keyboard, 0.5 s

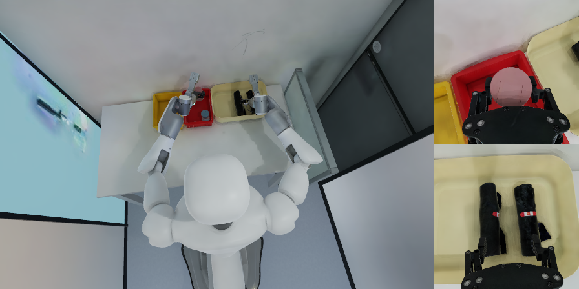R 172 1098 723, -9 78 62, 99 1 14, 65. L -124 1064 762, 19 62 76, 97 1 -25, 49. Camera 1242, -1 93 38, 100 1 0

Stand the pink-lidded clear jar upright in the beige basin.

R> d16 r21 s8 i3 q1 z3 L> d68 s18 e5 x43
